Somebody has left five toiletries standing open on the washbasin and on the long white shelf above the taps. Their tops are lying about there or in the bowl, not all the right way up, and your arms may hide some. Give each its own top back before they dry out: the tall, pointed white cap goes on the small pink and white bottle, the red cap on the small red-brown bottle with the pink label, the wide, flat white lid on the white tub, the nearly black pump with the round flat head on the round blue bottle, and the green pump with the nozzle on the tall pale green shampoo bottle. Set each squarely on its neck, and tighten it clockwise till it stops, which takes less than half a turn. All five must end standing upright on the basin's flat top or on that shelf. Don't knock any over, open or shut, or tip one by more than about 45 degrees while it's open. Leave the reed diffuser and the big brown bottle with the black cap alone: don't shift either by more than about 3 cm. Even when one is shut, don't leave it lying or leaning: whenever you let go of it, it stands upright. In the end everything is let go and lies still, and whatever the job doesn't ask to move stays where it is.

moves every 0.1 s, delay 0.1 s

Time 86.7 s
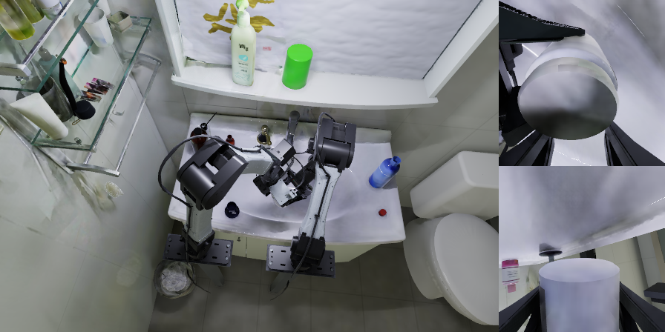C561 R533741349431554452551489414061 L527731356517598513421521443046

R501504510505502499490 L513482481494509493507
R502504508504501499490 L512484480493509494500
R503505507503500498490 L511487479493509494500
R503506506503500498490 L511488478492509494507
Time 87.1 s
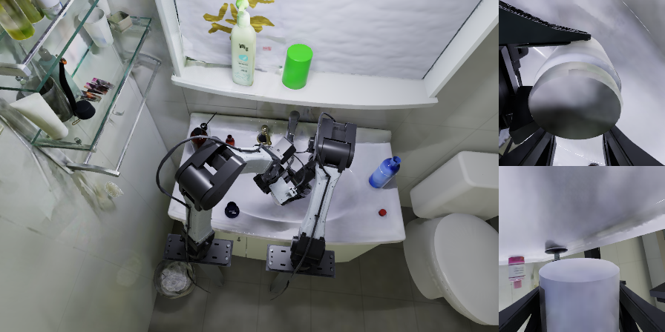C561 R532740351429554454549491413061 L528730357518597514420523444044

R503507505503500498490 L511488478492509494500
R504507505503500498490 L511488478492509494500
R504507505503500498490 L511488478492508494500
R504507505503500498490 L511488477492508494500
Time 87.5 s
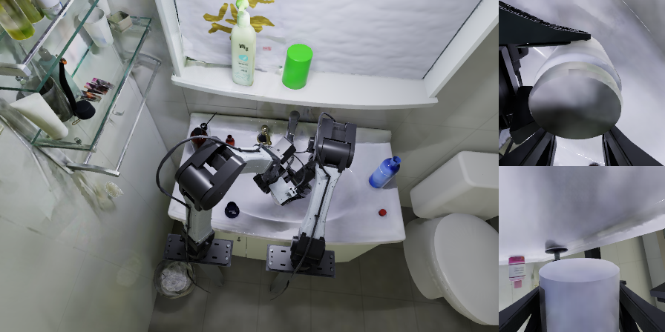C561 R532740351429554454549491413061 L528730357518597515420523445043

R504507505503500498490 L511488478492508494500
R504507505503500498490 L511488477492508494500
R504507505503500498490 L511488477492508494500
R504507505503500498490 L511488477492508494500
R504507505503500498490 L511488477492508494500
R504507505503500498490 L500500500500500500500
R504507505503500498490
R504506505503500498490
R505505500501498498490 L503500494497502499507
R504504497500497498490 L503499491496502498500
